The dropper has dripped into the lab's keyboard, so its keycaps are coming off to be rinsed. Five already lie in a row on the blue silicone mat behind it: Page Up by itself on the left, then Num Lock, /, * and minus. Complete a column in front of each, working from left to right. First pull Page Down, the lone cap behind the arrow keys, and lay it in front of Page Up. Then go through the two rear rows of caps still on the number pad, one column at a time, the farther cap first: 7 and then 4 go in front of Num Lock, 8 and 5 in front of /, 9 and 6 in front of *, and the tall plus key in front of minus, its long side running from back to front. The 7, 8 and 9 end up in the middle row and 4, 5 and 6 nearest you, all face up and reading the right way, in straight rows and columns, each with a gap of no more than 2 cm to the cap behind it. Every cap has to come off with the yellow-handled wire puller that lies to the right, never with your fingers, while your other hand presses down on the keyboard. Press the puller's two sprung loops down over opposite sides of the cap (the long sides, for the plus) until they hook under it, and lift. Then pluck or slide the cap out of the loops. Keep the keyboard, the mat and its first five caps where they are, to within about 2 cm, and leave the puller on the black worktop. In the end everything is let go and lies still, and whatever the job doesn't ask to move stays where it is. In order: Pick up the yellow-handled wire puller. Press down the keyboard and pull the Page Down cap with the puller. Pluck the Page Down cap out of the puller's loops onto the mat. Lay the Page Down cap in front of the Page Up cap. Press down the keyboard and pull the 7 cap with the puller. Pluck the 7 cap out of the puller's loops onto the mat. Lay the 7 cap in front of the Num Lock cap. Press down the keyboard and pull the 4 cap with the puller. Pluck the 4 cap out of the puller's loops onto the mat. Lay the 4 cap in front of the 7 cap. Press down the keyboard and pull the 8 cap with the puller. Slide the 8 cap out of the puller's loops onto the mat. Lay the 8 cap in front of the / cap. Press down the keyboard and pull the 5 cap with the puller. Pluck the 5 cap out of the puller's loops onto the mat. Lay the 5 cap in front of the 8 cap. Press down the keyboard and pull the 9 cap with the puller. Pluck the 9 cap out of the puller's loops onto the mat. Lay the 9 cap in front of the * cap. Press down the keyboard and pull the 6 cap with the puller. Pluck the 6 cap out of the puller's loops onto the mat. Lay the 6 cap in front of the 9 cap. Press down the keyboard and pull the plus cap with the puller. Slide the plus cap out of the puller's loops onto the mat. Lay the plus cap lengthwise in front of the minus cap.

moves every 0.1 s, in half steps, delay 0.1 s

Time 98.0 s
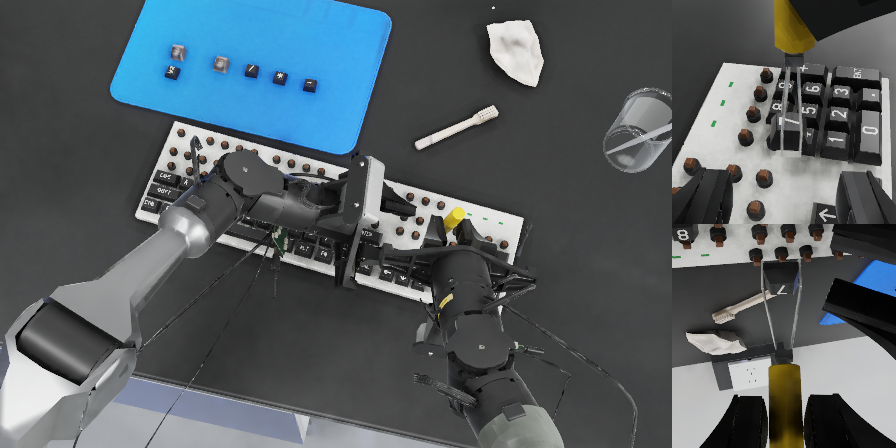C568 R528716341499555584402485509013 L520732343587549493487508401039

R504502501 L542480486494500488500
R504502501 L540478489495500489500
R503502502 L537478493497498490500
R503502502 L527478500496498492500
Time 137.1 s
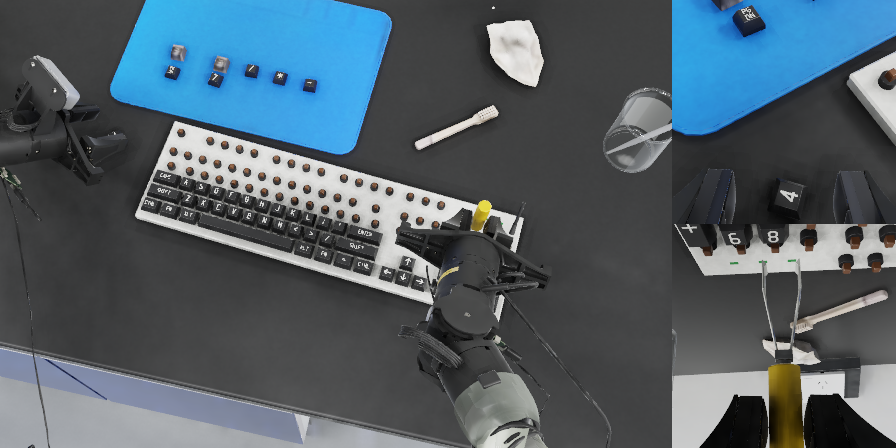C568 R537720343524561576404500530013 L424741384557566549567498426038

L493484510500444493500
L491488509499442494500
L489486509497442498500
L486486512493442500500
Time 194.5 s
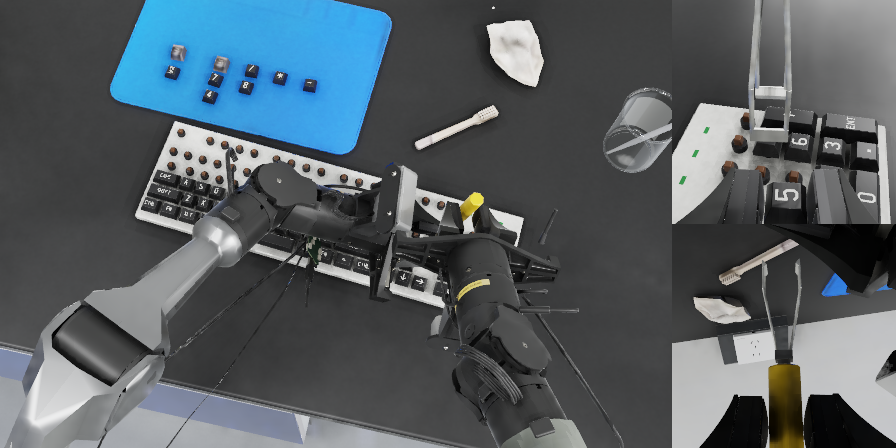C568 R530702339500554584402485510013 L529734340589544490486505401016

R492474504507498510490 L423492521499494504490
R489476505507498510490 L413484528499490504490
R488476506508498513490 L412482530499488504490
R485476507508496513490 L411488532498486506490
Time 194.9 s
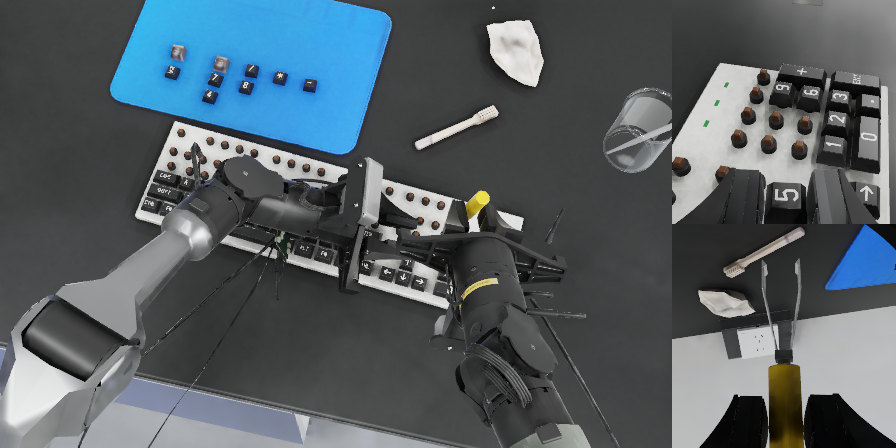C568 R531700338501554584402486511013 L518734344589546493491503401016

R485474507509496511490 L411494532497484508490
R485474507509496511490 L409500533496482509490
R485474507509496511490 L431502524497488508490
R490480507507498510490 L431504527499486509490
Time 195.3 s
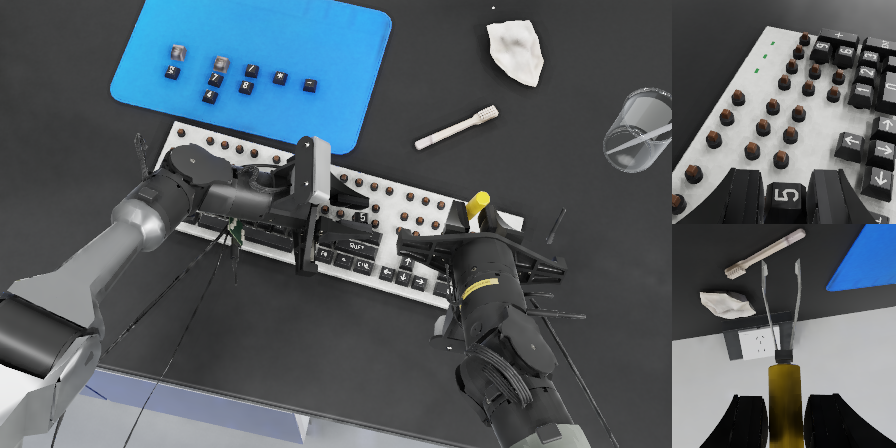C568 R531701338501555584402485511013 L505732349588548501500501400016

R494486508505500506490 L425504529499484509490
R497492510504502505490 L414504534497480510490
R495490511505500506490 L430506528497484508490
R501504513502502504490 L426506531496484509490
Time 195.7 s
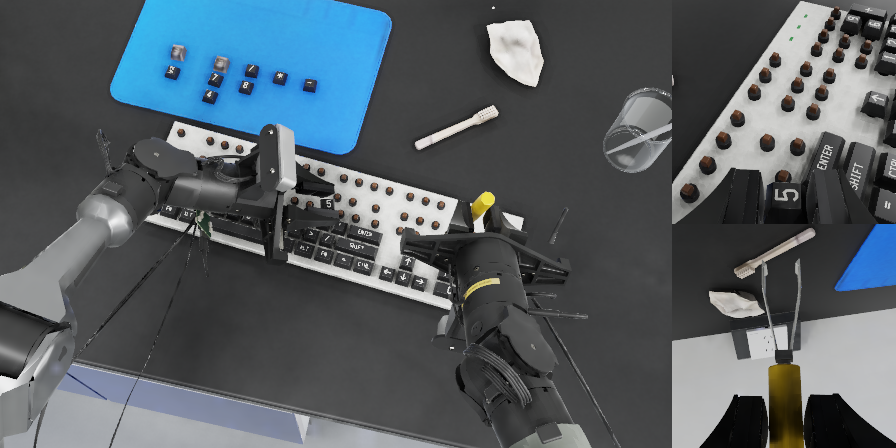C568 R533701338504555583402487514013 L494731354586550507508501400016

R507516515500506500490 L421508531495482511490
R514526515497510498490 L415508532495480511490
R508520513498508499490 L430508526496484509490
R507520515498506499490 L427508529496482509490
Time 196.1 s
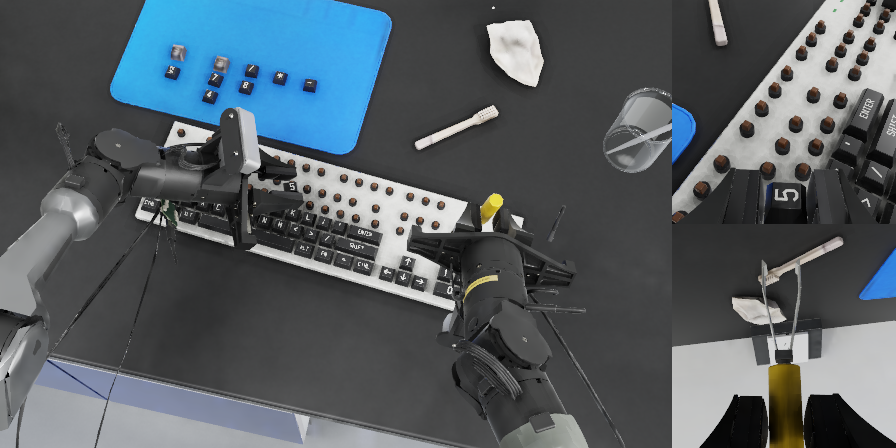C568 R536705339511557581402492519013 L483731359583553514517500401016

R508522516497508498490 L421510531495482511490
R511528515495508496490 L414508534495480511490
R508522513497506498490 L428508527496484509490
R505522511498506499490 L425506529496482509490
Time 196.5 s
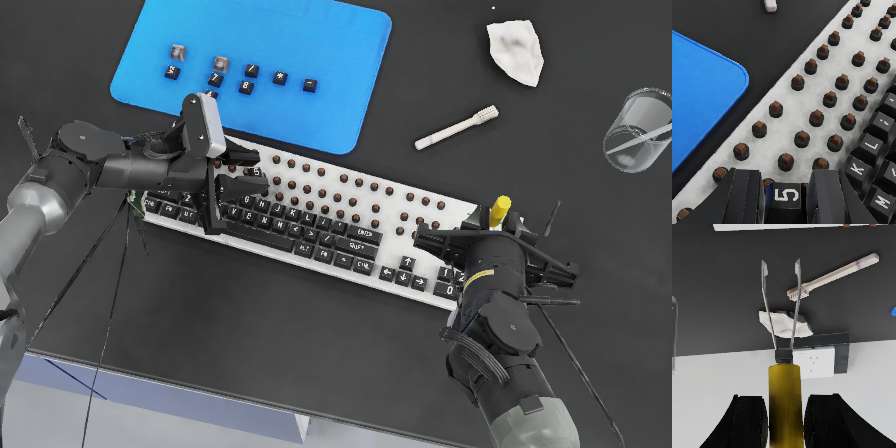C568 R540710340519560578403498525013 L472731364580556520526498403016

R505520511500506500490 L418506535496480509490
R505524511500506500490 L413504538497478510490
R500518510 L427502533499482509490
R497516508 L424500537499482509490
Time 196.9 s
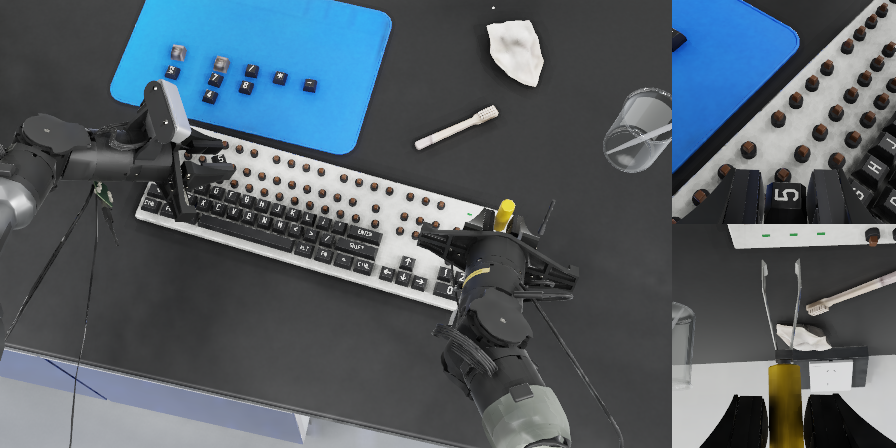C568 R542714341523561576404501529013 L461732368576559526535496406016

R495518506502500501490 L417500539497480510490
R494522505 L411502542497478510490
R493520503 L428508532497482510490
R492518501 L426520531497486508490
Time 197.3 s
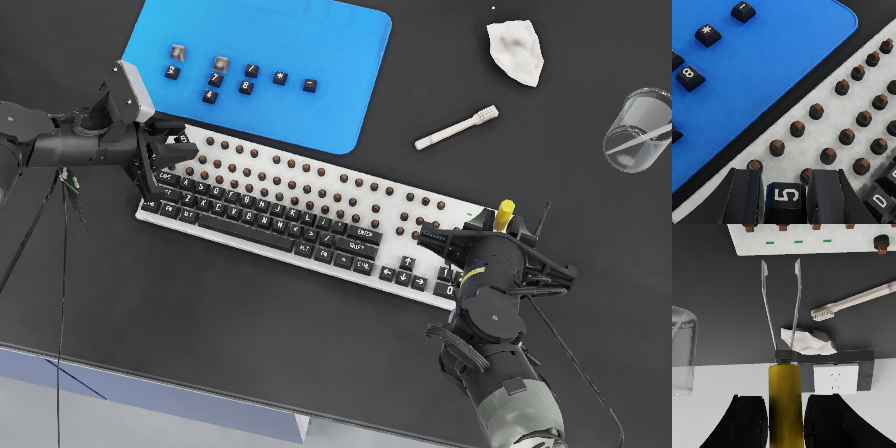C568 R543717342525560576405502530013 L450730374571562533544498410016

R490514500 L419530533497486508490
R489514502501496506490 L418536532497486508490
R489510502501496506490 L415542532497488508490
R489506502501496506490 L412544533497488508490
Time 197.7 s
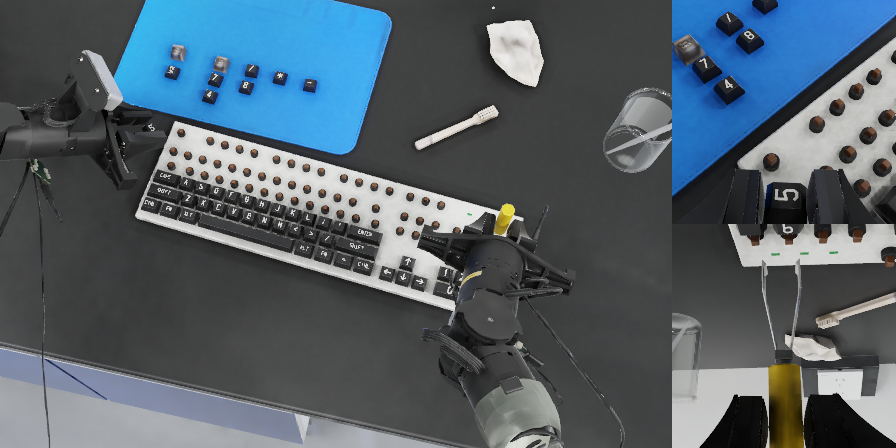C568 R543719342526560575405503531013 L439732379568563537550498413016

R490504500 L420542529496490505490
R492504501 L432546522496492505490
R492504501 L442550519498494506490
R492502501 L460552511498498506490
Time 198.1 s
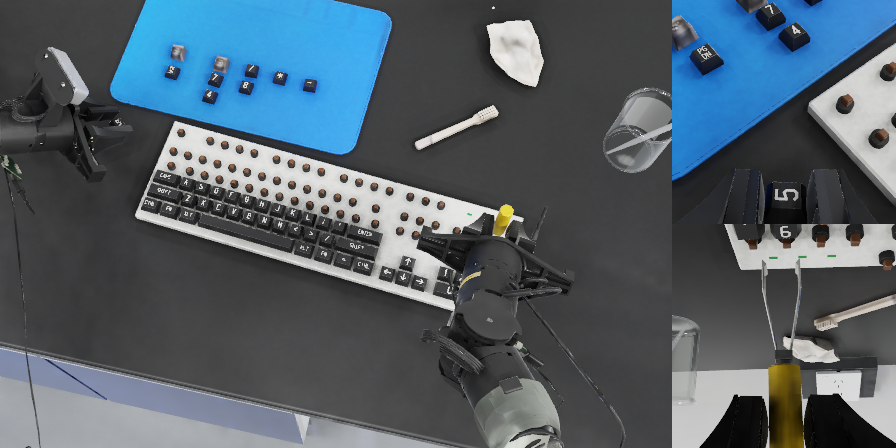C568 R543719342526560576405502530013 L428738384565564540554497416016

R492502501 L475550504
R492502501 L484546501
R492502501 L487542501
R492502501 L487536501
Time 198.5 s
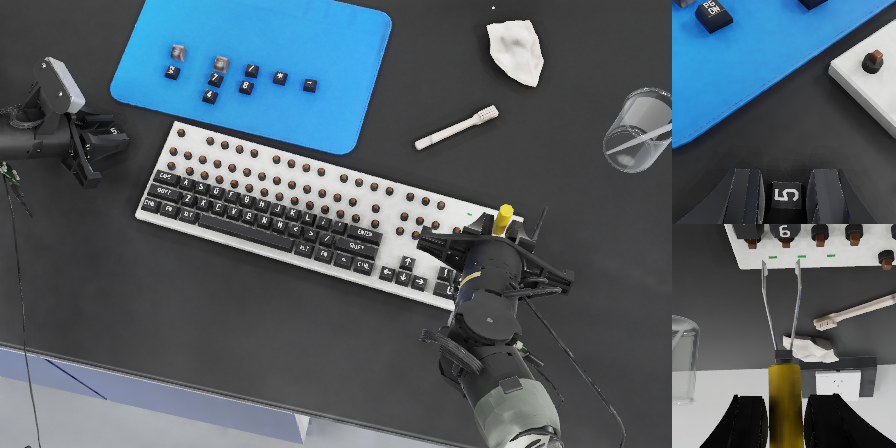C568 R543719342526560576405502530013 L425745384565565538553497415016

R492502501 L487534501
R494502501 L488528499
L487522501
L487520498498496503523
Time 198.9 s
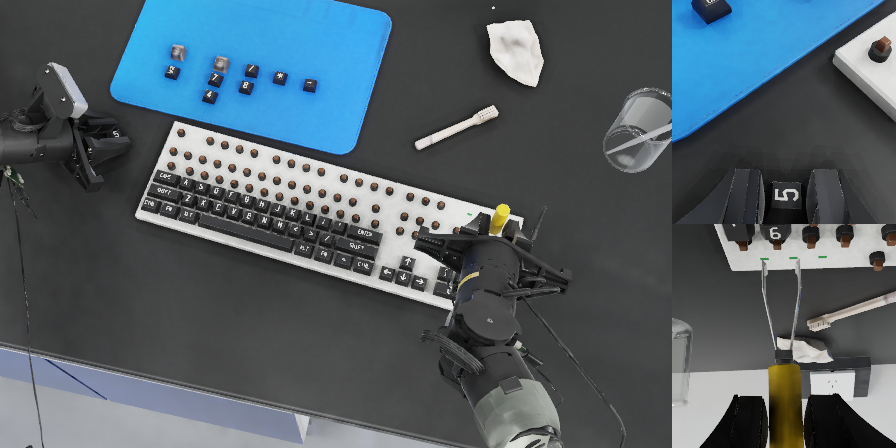C568 R542720342524560576404501529013 L425747384565565539553498415016

L487522498496496502523
L487522498496496502518
L487522498498496503500
L487522498498496503500
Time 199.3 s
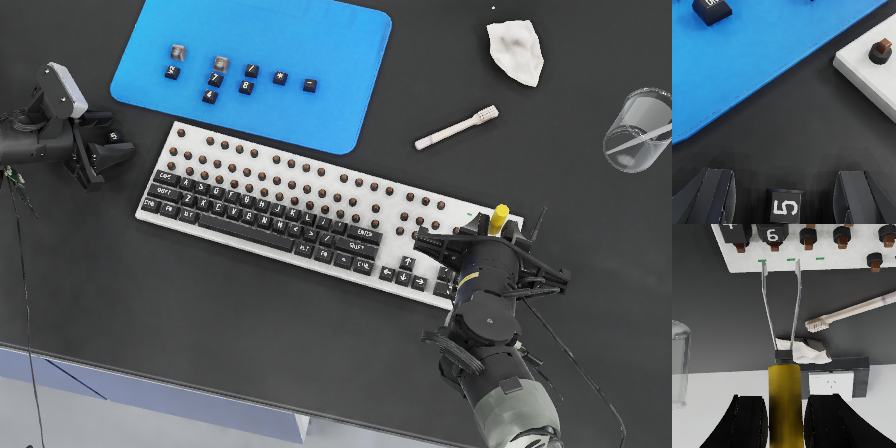C568 R541720342523561576404501529013 L426747384565565539553498415038

L487522498498496503500
L487522498495496504500
L487502498495496504500
L486482499498496503500
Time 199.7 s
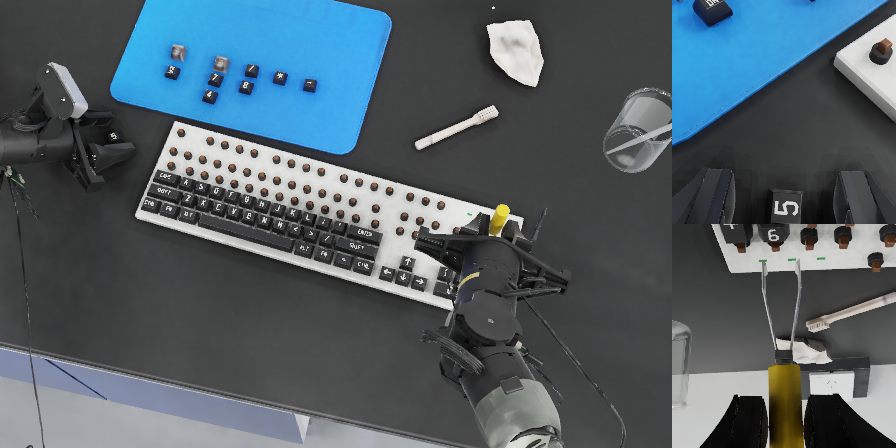C568 R542720342523561576404500529013 L426747384565564540553498415038

L484472498496488505500
L484462498498480506500
L483470500498468506500
L483486500498458506500
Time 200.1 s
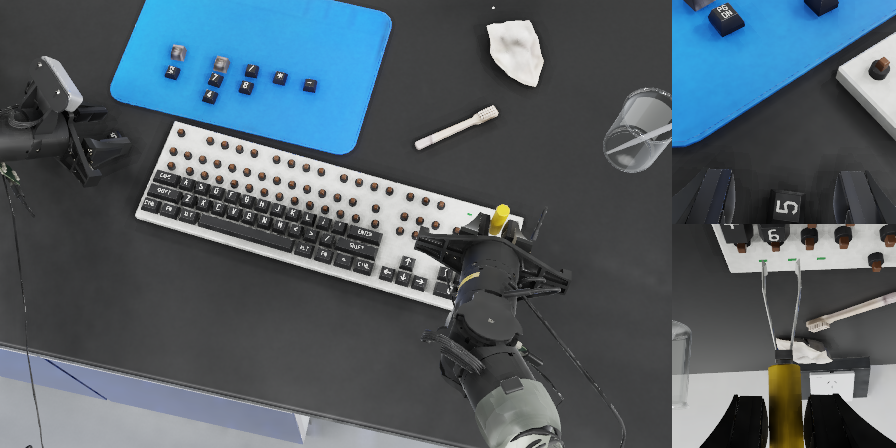C568 R542720342523561576404500529013 L425742384563565543558497419038

L484500498497454508500
L484502498498450506500
L483502500500450507500
L482504502501448508500
